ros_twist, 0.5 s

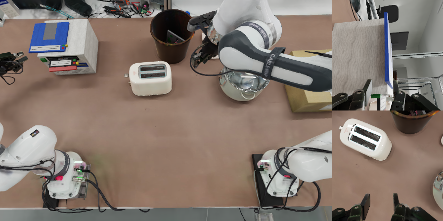R 362 -120 381, 6 19 -98, 52 -85 -13, 41. L 546 773 190, 60 -79 -6, -1 -9 100, 35. Camera -94 17 1061, 35 0 -94, -1 -100 -1

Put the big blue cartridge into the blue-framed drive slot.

right_twist: {linear: {x: 0.000, y: 0.000, z: 0.000}, angular: {x: 0.00, y: 0.00, z: 0.00}}
right_gripper: {position: 0.040}
left_twist: {linear: {x: 0.013, y: -0.018, z: 0.000}, angular: {x: -0.02, y: 0.01, z: 0.00}}
left_gripper: {position: 0.035}
